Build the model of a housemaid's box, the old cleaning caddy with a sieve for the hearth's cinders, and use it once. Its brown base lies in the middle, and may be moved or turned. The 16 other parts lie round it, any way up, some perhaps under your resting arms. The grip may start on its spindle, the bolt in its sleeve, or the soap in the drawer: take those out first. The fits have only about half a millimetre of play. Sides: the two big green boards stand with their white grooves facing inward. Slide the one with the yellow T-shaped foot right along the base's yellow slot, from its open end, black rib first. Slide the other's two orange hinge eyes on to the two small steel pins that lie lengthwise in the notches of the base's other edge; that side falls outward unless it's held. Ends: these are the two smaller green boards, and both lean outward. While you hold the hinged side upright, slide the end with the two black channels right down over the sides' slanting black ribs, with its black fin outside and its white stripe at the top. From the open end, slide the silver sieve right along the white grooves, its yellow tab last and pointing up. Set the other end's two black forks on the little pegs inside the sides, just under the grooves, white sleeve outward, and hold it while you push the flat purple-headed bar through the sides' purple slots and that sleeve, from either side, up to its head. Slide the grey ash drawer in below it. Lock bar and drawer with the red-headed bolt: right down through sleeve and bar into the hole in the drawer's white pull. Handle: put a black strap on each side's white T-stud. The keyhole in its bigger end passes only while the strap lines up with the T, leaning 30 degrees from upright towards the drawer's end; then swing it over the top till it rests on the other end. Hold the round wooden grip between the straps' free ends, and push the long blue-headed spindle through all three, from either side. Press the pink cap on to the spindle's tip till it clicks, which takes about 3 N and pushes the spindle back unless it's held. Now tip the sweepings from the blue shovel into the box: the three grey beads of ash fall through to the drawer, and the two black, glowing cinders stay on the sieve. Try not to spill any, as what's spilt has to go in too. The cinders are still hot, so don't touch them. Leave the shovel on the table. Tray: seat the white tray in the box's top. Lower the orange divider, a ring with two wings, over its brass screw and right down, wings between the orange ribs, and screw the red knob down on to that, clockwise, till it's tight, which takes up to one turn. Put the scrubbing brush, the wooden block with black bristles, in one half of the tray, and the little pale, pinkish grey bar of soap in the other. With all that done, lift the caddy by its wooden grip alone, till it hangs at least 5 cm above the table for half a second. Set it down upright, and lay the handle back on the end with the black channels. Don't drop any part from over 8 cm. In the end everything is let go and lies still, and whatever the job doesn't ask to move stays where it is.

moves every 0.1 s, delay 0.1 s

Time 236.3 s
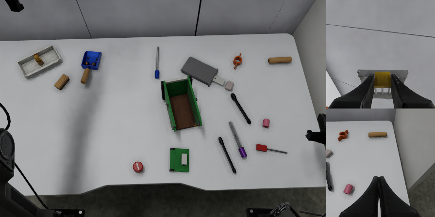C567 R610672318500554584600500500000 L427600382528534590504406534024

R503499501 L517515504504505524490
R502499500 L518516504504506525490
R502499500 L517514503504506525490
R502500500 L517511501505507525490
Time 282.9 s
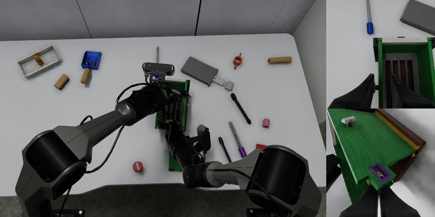C567 R505700321472551582517586452000 L498690344509588547599496487024

L496493505502502502500
L496493505502502501500
L497493505502502501500
L497494505
L497494505
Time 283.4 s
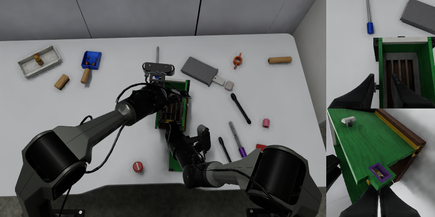C567 R505700321472551582517586452000 L498689344509588547599497486024

L497494505
R499498487500500500540 L497494505
R497496473500500501540 L497494505
R502489464500499500532 L497494505
R509480463500498499513 L497495504
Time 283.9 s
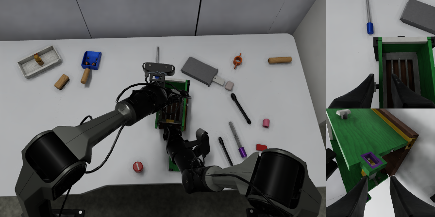C567 R503700316471552580518586451035 L498689344509588547599497486024

R512478469 L498496503
R508483482499492496500 L498497503
R504488492496487493500 L499498503
R502492498496482491500 L499498503
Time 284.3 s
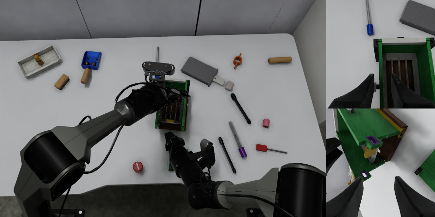C567 R505694308467553578521585451043 L498688344510587548599497485024

R502495501496480489500 L499498502
R504495501498479489500 L499499502
R506495501499478488500 L499499503
R509495500500478488500 L499498502
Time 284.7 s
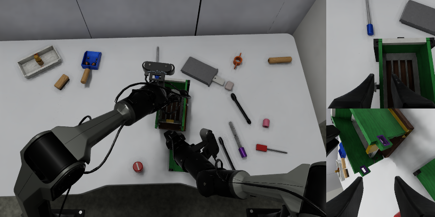C567 R505692308458561567540579453043 L498688344510587548599497485024

R512495499501479488500 L499498502
R515495498501479487500 L499499502
R518496497502480487500 L499499502
R521497496502480486500 L499498503
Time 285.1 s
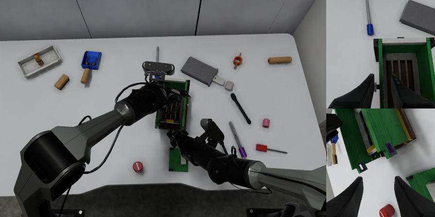C567 R509691309452567557559573464043 L498688344510587548599497485024

R523497496502480486500 L499498503
R527498495502481485500 L499498502
R529498495502481485500 L499499502
R532499494503482484500 L499499502
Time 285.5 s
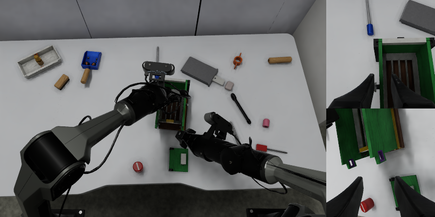C567 R516690308452574547575563478043 L498688344510587548599497485024

R534499494502482484500 L499498502
R537500493502483483500 L499499502
R539501491501483483500 L499499503
R541500490501484482500 L499498502
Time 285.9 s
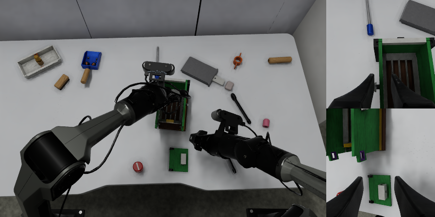C567 R527690307457581540587549494043 L498688344510587548599497485024

R544501489500484482500 L499498502
R545501488499486482500 L499499502
R546501488498486482500 L499499502
R533500490498490487500 L499498502
